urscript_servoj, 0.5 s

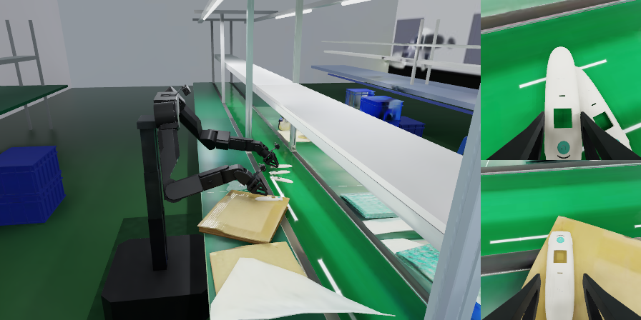R joints -4 25 5 -102 -22 -17 51, 463 -336 93, 78 -10 -62, -12 -99 1, 45. L joints 39 -13 -29 51 27 -6 -37, 646 170 32, 69 -24 -69, -32 -95 1, 39. Camera 139 -1820 810, 13 93 -34, 99 -13 0
servoj([-0.0713, 0.4393, 0.0888, -1.7735, -0.3801, -0.2884, 0.8923]) # right
rq_move(140) # right
servoj([0.6884, -0.2279, -0.4987, 0.8906, 0.4693, -0.1101, -0.6530]) # left
rq_move(156) # left

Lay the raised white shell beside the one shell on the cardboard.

servoj([-0.1277, 0.5276, 0.1159, -1.8833, -0.4960, -0.1241, 1.0227]) # right
rq_move(58) # right
servoj([0.6935, -0.3337, -0.4981, 1.1884, 0.5954, -0.3155, -0.8749]) # left
rq_move(171) # left
